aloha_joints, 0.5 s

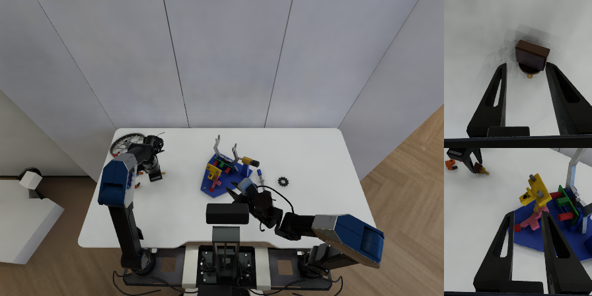R joints 63 87 -33 -38 -18 6, 218 -15 193, 70 66 -26, 69 -73 0, 26. L joints -5 114 -76 41 6 -115, 349 314 36, 19 7 -98, 92 34 20, 39. Camera -139 4 951, 57 2 -82, 2 -100 -1
[-0.084, 1.991, -1.321, 0.723, 0.101, -2.007, 0.40, 1.102, 1.526, -0.580, -0.671, -0.313, 0.107, 0.27]

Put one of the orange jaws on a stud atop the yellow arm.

[-0.083, 1.959, -1.390, 0.789, 0.096, -2.007, 0.43, 1.102, 1.526, -0.580, -0.671, -0.313, 0.107, 0.28]
